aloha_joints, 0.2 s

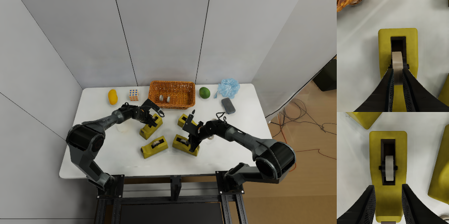R joints 35 77 -35 25 34 -52, 194 -109 118, 14 38 -92, 91 -40 -2, 29. L joints -27 99 -55 -14 27 22, 329 99 109, 31 -29 -91, -66 -75 1, 10. Camera -154 -1 974, 52 0 -86, -4 -100 -2
[-0.477, 1.736, -0.954, -0.236, 0.467, 0.390, 0.10, 0.603, 1.340, -0.604, 0.430, 0.601, -0.906, 0.29]

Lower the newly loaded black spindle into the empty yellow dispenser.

[-0.478, 1.759, -0.963, -0.229, 0.476, 0.373, 0.00, 0.603, 1.340, -0.604, 0.430, 0.601, -0.906, 0.28]
